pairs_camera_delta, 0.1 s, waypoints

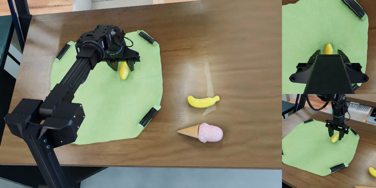R -44 -73 837, 20 40 89, 97 3 -23, 37. Camera 730, -21 -41 -89

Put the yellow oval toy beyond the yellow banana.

position x=+4 y=+5 z=+5 rotation rx=-0.4 ry=+0.1 rz=+0.5 grip=-16
